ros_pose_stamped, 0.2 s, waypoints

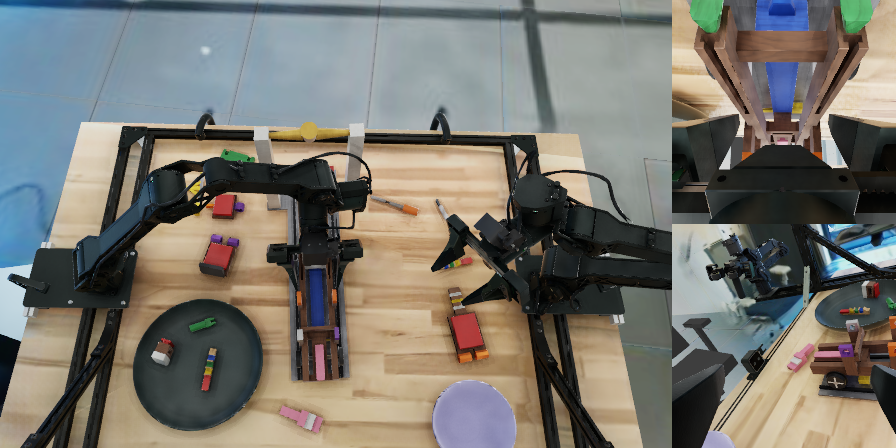R -59 -208 238, -55 81 -20, 80 45 -39, 79. L -8 21 63, -72 -6 -69, 8 -100 0, 79. Camera -307 -1 1037, 40 -1 -92, 1 -100 2
right_pose: {position: {x: -0.0592, y: -0.2079, z: 0.2378}, orientation: {x: -0.492, y: -0.599, z: -0.177, w: 0.606}}
right_gripper: {position: 0.0789}
left_pose: {position: {x: -0.0076, y: 0.0215, z: 0.0627}, orientation: {x: 0.918, y: 0.037, z: -0.395, w: 0.016}}
left_gripper: {position: 0.0793}

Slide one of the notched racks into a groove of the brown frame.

right_pose: {position: {x: -0.0590, y: -0.2077, z: 0.2377}, orientation: {x: -0.493, y: -0.599, z: -0.177, w: 0.606}}
right_gripper: {position: 0.0794}
left_pose: {position: {x: -0.0038, y: 0.0241, z: 0.0700}, orientation: {x: 0.921, y: 0.045, z: -0.388, w: 0.013}}
left_gripper: {position: 0.0795}
